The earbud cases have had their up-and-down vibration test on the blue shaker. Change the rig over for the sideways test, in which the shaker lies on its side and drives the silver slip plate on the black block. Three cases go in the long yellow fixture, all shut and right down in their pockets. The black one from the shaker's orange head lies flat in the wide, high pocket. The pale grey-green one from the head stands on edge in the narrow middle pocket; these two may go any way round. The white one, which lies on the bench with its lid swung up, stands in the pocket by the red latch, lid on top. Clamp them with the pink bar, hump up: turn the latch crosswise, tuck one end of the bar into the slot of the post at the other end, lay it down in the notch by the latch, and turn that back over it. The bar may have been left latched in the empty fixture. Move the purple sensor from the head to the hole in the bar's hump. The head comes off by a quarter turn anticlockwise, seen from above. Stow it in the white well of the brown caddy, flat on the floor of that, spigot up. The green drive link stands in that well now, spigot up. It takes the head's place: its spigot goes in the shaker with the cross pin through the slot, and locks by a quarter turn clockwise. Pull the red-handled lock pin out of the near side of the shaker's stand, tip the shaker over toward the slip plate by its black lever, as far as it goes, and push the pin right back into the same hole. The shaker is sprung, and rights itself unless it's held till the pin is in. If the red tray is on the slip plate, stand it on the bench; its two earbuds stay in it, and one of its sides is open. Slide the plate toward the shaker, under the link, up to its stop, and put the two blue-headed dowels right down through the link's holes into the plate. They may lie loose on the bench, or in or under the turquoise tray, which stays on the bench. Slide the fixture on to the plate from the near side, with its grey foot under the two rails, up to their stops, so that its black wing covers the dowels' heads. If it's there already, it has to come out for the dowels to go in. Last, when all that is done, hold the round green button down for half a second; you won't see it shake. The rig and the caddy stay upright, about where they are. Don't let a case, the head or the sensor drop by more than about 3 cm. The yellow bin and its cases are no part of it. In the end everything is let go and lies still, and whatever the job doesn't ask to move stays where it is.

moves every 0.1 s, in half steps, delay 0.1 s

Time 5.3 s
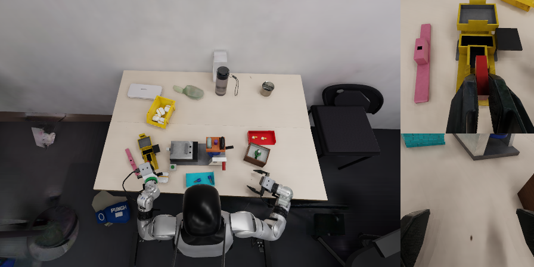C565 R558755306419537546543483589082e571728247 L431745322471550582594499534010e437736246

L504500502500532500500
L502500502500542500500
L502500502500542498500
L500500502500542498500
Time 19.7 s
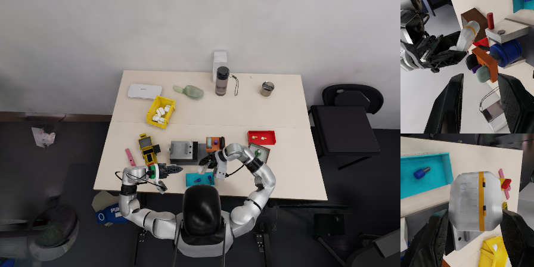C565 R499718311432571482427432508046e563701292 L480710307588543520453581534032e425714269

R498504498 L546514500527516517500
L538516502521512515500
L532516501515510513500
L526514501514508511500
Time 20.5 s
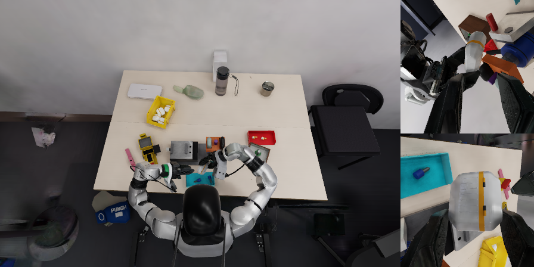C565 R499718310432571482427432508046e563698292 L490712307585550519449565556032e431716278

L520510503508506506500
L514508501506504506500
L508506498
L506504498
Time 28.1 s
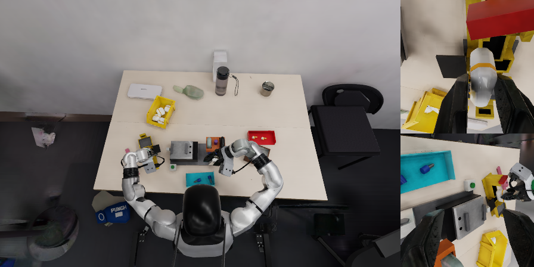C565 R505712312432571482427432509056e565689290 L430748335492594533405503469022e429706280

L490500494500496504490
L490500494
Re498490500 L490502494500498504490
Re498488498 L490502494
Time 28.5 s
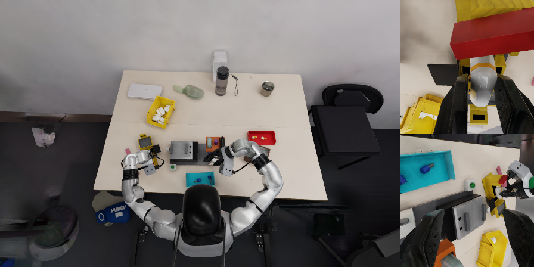C565 R505712312432571482427432508056e565689290 L428749334490594532405500468022e428707279

L492498498e492490492
L494496500e494488494
L498494500
L502496502
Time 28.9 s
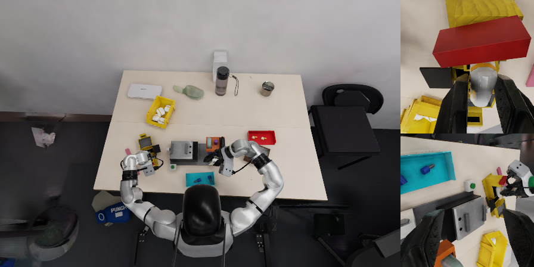C565 R505712312432571481427432508056e565688290 L427750333488594531405499467022e428706278

L500494502
L498494502
L498494502
hold
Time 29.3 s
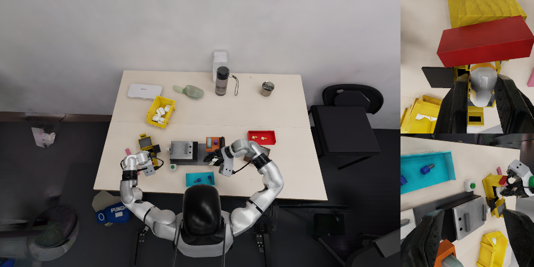C565 R505713312432571481427432508056e565688290 L427749333489594532405500467022e427706278

hold
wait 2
L502504498
L504510494502500504490
L502508494
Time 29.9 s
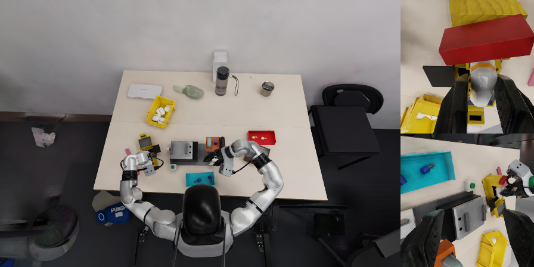C565 R505712312432571481427432508056e565688290 L428750333488594532405499468022e427706277

hold
L500502502
L500506500
L498510500
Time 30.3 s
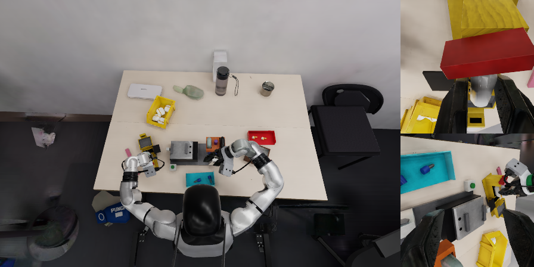C565 R505712312432571481427432508056e565688290 L428750332487594533405499467022e427707276

L498510500
L498512502
L500514502
L500518500
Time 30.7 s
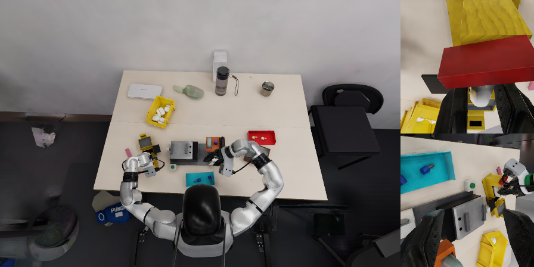C565 R505712312432571481427432508056e565688290 L428752333488594533405499468022e427708276

L496520498
L498516500
L500510502
L500504502
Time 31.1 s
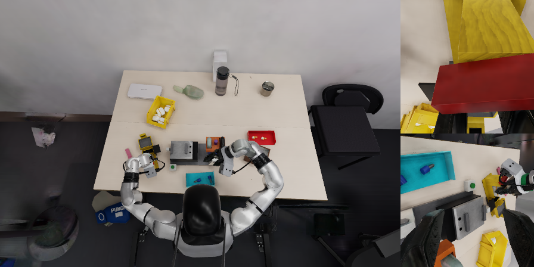C565 R505712312432571481427432508056e565688290 L428754332488594533405499467022e427709276

hold
hold
hold
L500502500500500500514
L498502500500500500514
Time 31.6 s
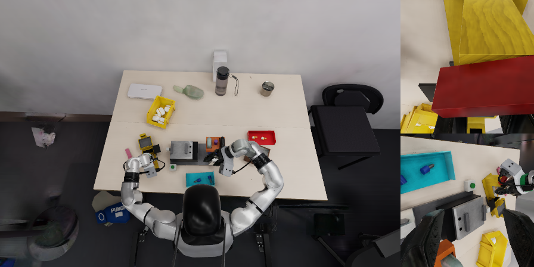C565 R505712312432571481427432508056e565688290 L428754333487593533405499468025e427709276

L498502498500500500510
hold
hold
hold
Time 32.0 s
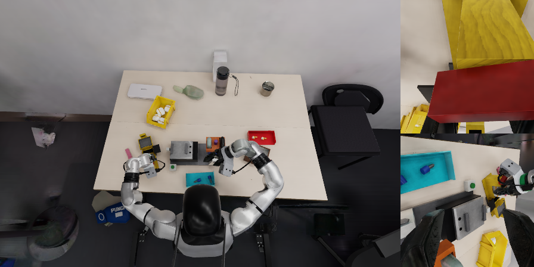C565 R505712312432571481427432508056e565688290 L428755332487594533405499467035e427709276

hold
L504470490
L507440480
L525422481493492488500
L537420490485484477500
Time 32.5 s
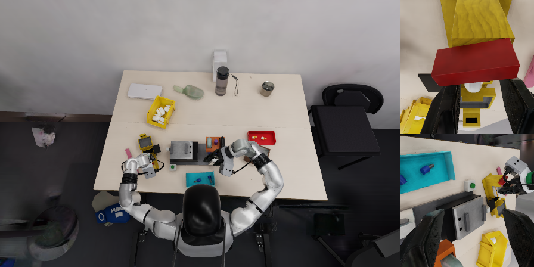C565 R505712312432571481427432508056e565688290 L428746331485593533406498465035e426706276

L546436494479476469500
L542456492474472467500
L550470496474470467500
L556476501474470467500
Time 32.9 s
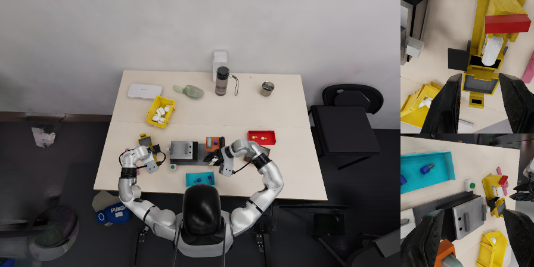C565 R505712312432571481427432508056e565688290 L436734332499597523413510452035e429699281

L558486501472468467500
L558492501470468467500
L562494503471468469500
L562492505473468469500
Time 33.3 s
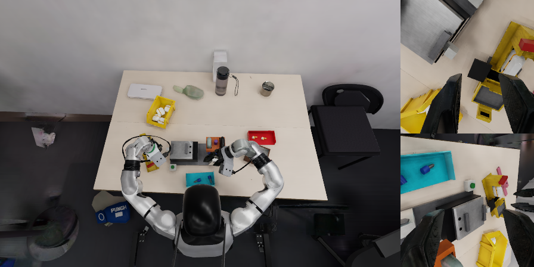C565 R505712312432571481427432508056e565688290 L447730333514599509424517437035e433692285

L566492507473466469507
L566488509473466469507
L566486511475466469508
L565486513475466469500
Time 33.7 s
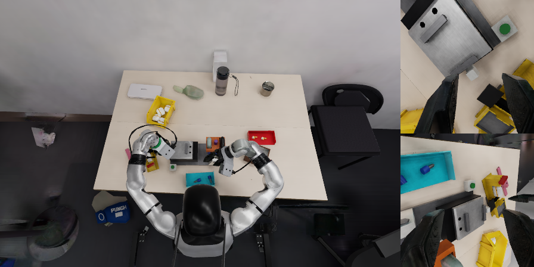C565 R505712312432571481427432508056e565688290 L459728334530595499441518421043e438689290

L567484515477466469506
L569480517479466469500
L571480517479466469506
L575476518480468467505
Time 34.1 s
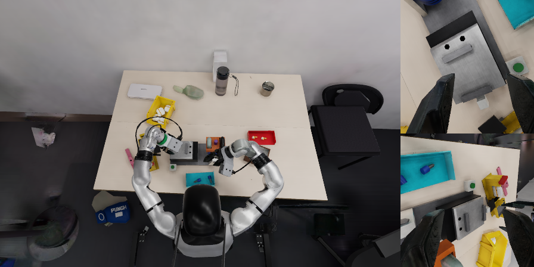C565 R505712312432571481427432508056e565688290 L471727336546588493460514409051e444689293

L581472520482468467507
L583470522482466467505
L555478515489476479500
L553476514489478479500
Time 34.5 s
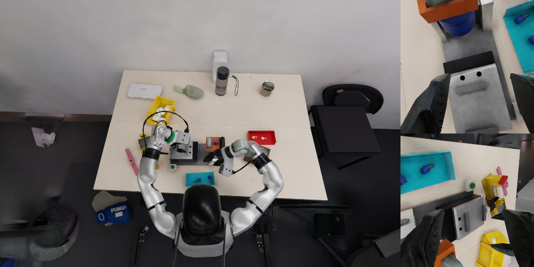C565 R505712312432571481427432508056e565688290 L484724338562578493479508403057e448690295

L557476513491480480500
L563476513491482480500
L554478511493484484500
L546480508493488486500
